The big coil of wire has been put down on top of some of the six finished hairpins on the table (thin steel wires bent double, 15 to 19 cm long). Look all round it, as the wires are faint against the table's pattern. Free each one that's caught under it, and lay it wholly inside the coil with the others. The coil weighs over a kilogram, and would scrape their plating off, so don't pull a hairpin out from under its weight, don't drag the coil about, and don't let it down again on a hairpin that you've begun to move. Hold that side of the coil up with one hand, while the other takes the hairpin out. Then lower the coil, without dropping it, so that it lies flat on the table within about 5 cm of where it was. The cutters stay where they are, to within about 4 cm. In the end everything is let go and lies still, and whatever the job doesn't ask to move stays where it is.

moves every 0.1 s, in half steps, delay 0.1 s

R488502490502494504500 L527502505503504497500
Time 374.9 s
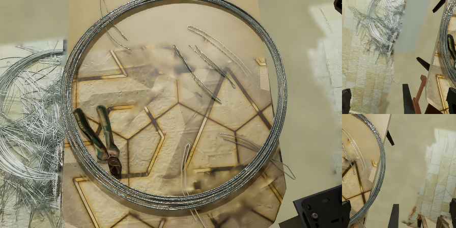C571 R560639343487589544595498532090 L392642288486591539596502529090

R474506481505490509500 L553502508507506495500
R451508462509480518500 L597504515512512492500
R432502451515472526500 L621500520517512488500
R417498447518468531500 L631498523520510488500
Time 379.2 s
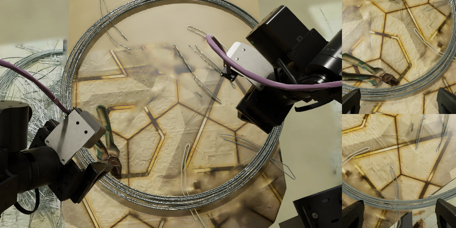C571 R519674313468594512554508584063 L452669291546581535566495425071

R491540498494486466495 L518546466501566498500
R493542496494486466493 L518546466501566498495
R493542496494484466500 L517544464498566499500
R493542496494484466494 L517546464498566499495
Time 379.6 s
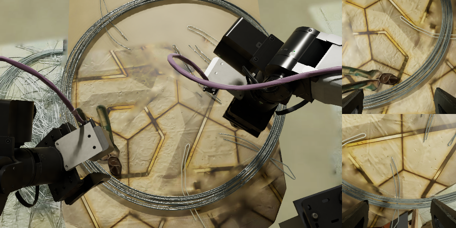C571 R515683311482598505548505587055 L453676289551583523543499410065

R493542496494484466500 L515544463498564499500
R494542498494484466493 L515540463500564497495
R495542496493484465495 L514540462498562496500
R498538496493484465493 L515540463495562496495
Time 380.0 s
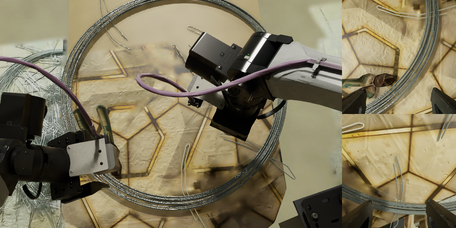C571 R512691310495600499542503591047 L453684286551585509515501401059

R501536496491484464495 L517538464495562496500
R507532495493484468495 L517534467495558496500
R511530496493486471500 L517530470498552496500
R517536496495488475500 L523542472498540496500
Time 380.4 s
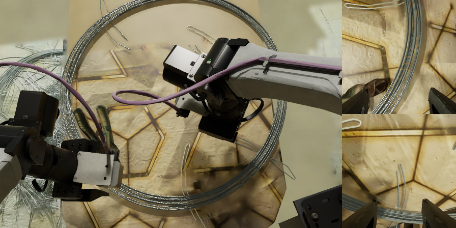C571 R509699309508600495535502593040 L453692283550586495489501401056

R517540496495490478500 L529556472498530496500
R518544497497492479500 L534570471495522496500
R521546497497492482500 L537574471494518498500
R524534496498494483500 L528548485495512496500
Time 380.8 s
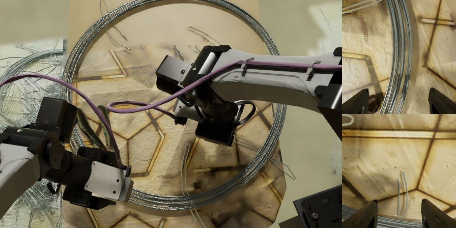C571 R509705308515599493533502595039 L456701280549587489474502403056

R527520496497494485500 L519522493495506496500
R523508498499494486500 L511504493495502496500
R523504498499496486500 L507502488493500496500
R524504496499496486500 L506502484490500497500
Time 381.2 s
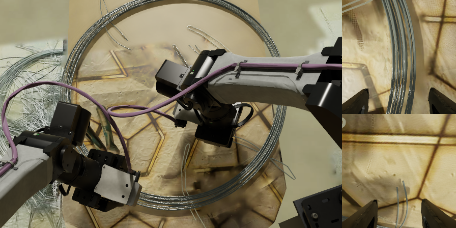C571 R509708308515599493532502595039 L459706280548587490470505405056

R525504495497496485500 L505502481488500495500
R524502494497496487500 L505502481488500495500
R519500495498498490500 L505500481490500497500
R511496496498498493500 L506498484491500495500
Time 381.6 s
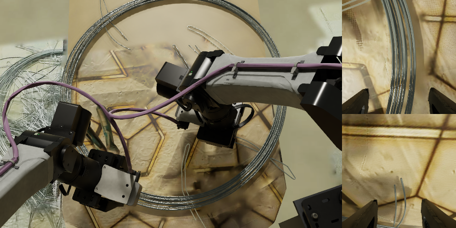C571 R511709308520598493531501595039 L459706280548587488470504405056

R507498498 L506496489494500498500
L504498493
R496498502 L503500497
R495498503
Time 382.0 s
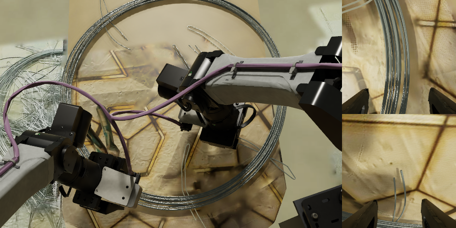C571 R513709307523597492530501595039 L459706278549586486470501405056

R495498503
R495498503
R495498503
R496498502
hold
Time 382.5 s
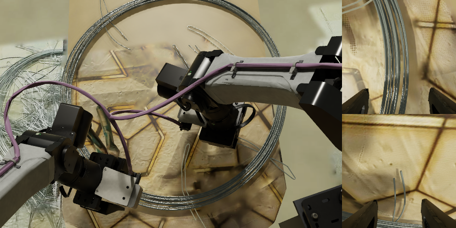C571 R512708308522597492530501596039 L459706278549586485470500405056

hold
hold
L514512502
L527524502
L523532501
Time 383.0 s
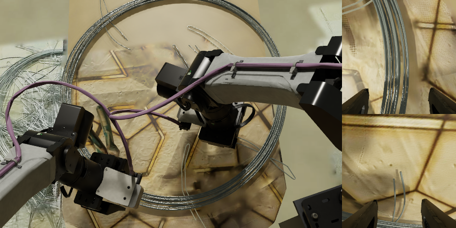C571 R512708308522597492530501596039 L461706278549586484470500405056

L510534503
L502522510504496498500
L503514513505498497500
L501506511505498497495
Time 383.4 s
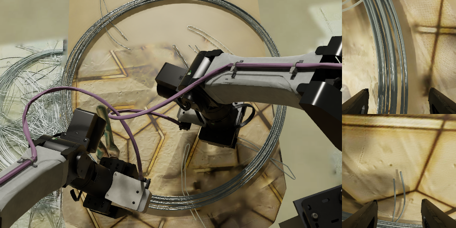C571 R512708308522597492530501596039 L463711276548586483469498405056

L501504508504498498495
L499502507504498498490
L499502507504498498490
L499502504503498500490
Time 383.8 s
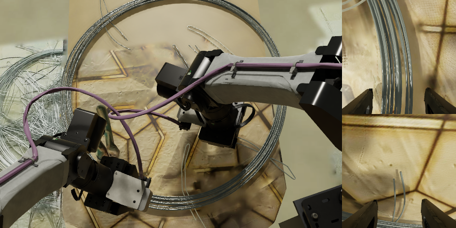C571 R512708308522597492530501596039 L463712277549586484469500405046

L499500504501498498490
L499500504501500498490
L499500504501500498490
L500500503501500498490
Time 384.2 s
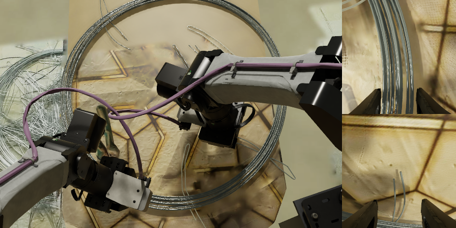C571 R512708308522597492530501596039 L463712277549586485470500405031

L499500502501500498490
L500500500500500500490
L498500499500500500490
L500500497500502500491
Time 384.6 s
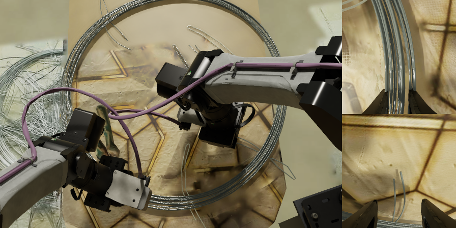C571 R512708308522597492530501596039 L463712278550586485470501405017

L500500497500502500492
L500500497500500500495
L500500497500500500495
L500480500495500503505
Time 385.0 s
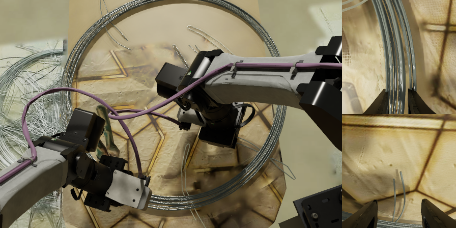C571 R512708308522597492530501596039 L463712278550586485470501405017

L503460503489500504500
L502440504485500506500
L503428505482500506500
L502424507485500506500
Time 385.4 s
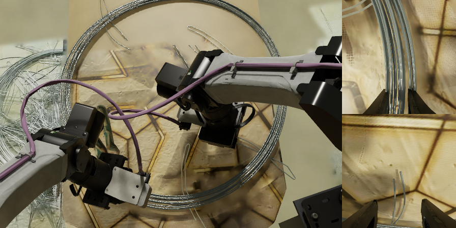C571 R512708308522597492530501596039 L463707278548585480470495405017

L504424508485500506500
L505432509489500504500
L506438508490498502500
L506450508492498501500
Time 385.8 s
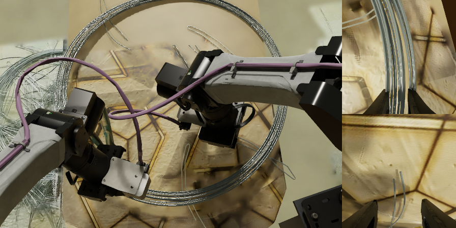C571 R512708308522597492530501596039 L463699279545585474470488406017

L506458508494498501500
L508466506
L506472505
L506476505
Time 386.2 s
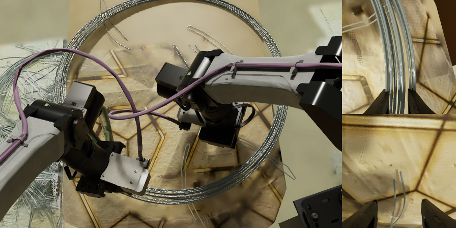C571 R512708308522597492530501596039 L463697279545585472470485406017

L506476505
L506476505
L506476505
L506478505
L506484505
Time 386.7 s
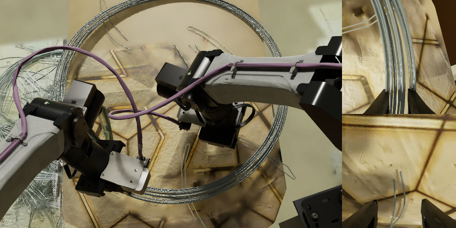C571 R512708308522597492530501596039 L463696279544585472470485406017

L505490504
L503494505
L502494504
L502494504
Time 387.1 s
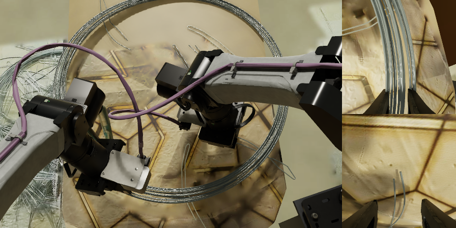C571 R512708308522597492530501596039 L463695279544585471470484406017

R501514498500498500500 L503494503
R504526498500494500500 L503496503
R505534497 L503496503
R507534495 L503496503
R504532498 L503496503
R503528500 L503496503
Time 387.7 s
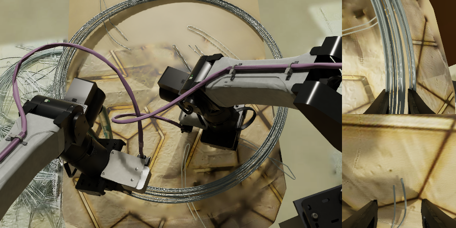C571 R513712307522597492529501596039 L463694279544585471470484406017

R504528498 L503496503
R505528497 L503498503
R505524497500498500461
R505524497500498500462
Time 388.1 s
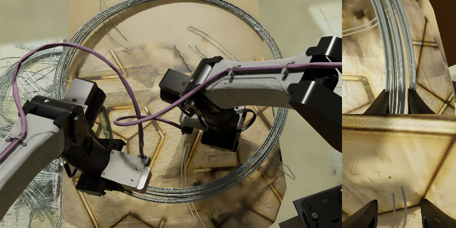C571 R513714308522597494528500596017 L463694279544585472470484406017

R504524495497498500484
R504520495497498500488
R504520495497498500488
R504520495498498499488
R501498496
R500476497
R495472503
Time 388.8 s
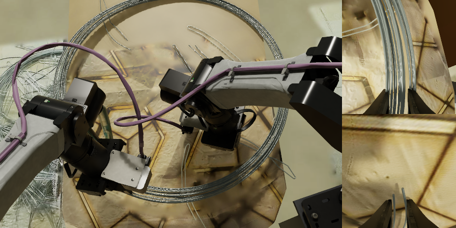C571 R513714308522597493528500596013 L464694279545585472470484406017

R488468508
R485474508
R492482504
R500490500
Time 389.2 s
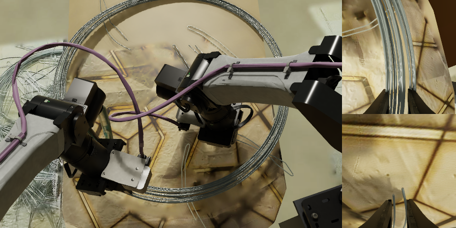C571 R511711309522597494528500596013 L464694279545585472470484406017

R500492500
R499492502
R497492500
R497494500
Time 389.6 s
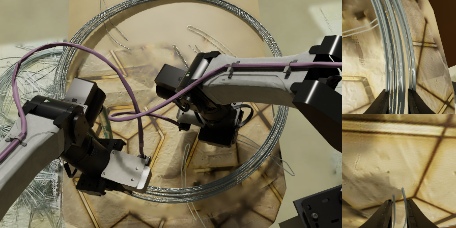C571 R511710309523597493528500596013 L464694279545585472470484406017

R499496502
hold
hold
hold
